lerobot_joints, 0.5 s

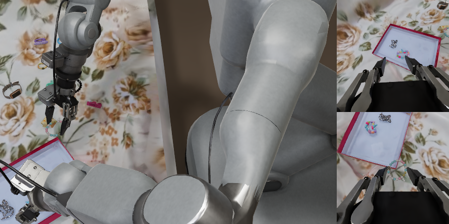R joints 8 52 -80 93 89 -26 18, 495 -25 74, 34 35 -88, 70 -71 -1, 56. L joints -26 -32 96 -97 -89 17 -8, 539 238 134, 48 -26 -84, -54 -84 -4, 52. Camera 251 707 1146, -6 -57 -82, -99 10 0
{"right_j1.pos": 8.3, "right_j2.pos": 52.3, "right_j3.pos": -80.1, "right_j4.pos": 93.1, "right_j5.pos": 88.7, "right_j6.pos": -26.2, "right_j7.pos": 18.0, "right_grip.pos": 56, "left_j1.pos": -26.0, "left_j2.pos": -31.7, "left_j3.pos": 96.2, "left_j4.pos": -97.0, "left_j5.pos": -88.6, "left_j6.pos": 16.6, "left_j7.pos": -8.4, "left_grip.pos": 52}

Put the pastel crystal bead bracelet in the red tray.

{"right_j1.pos": 8.6, "right_j2.pos": 62.5, "right_j3.pos": -79.4, "right_j4.pos": 86.5, "right_j5.pos": 91.2, "right_j6.pos": -27.9, "right_j7.pos": 19.6, "right_grip.pos": 49, "left_j1.pos": -24.1, "left_j2.pos": -18.6, "left_j3.pos": 94.2, "left_j4.pos": -111.6, "left_j5.pos": -88.0, "left_j6.pos": 12.4, "left_j7.pos": -19.2, "left_grip.pos": 53}
